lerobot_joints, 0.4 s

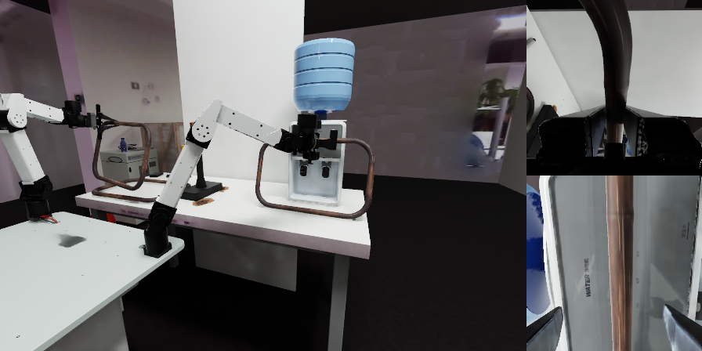R joints -51 119 96 20 -48 88, 472 -659 303, 100 -2 -2, -2 2 -100, 65. L joints 30 76 66 2 57 98, 401 349 367, 86 -51 -9, 8 -4 100, 20. Camera -436 -820 377, 90 37 -23, 38 -92 -1
{"right_j1.pos": -50.7, "right_j2.pos": 119.0, "right_j3.pos": 95.9, "right_j4.pos": 20.3, "right_j5.pos": -48.4, "right_j6.pos": 88.4, "right_grip.pos": 74, "left_j1.pos": 29.6, "left_j2.pos": 75.6, "left_j3.pos": 65.6, "left_j4.pos": 2.1, "left_j5.pos": 57.4, "left_j6.pos": 97.9, "left_grip.pos": 22}

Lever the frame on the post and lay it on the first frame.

{"right_j1.pos": -51.5, "right_j2.pos": 125.0, "right_j3.pos": 102.6, "right_j4.pos": 20.9, "right_j5.pos": -50.2, "right_j6.pos": 88.6, "right_grip.pos": 74, "left_j1.pos": 30.7, "left_j2.pos": 72.3, "left_j3.pos": 61.7, "left_j4.pos": 1.3, "left_j5.pos": 56.0, "left_j6.pos": 96.6, "left_grip.pos": 0}
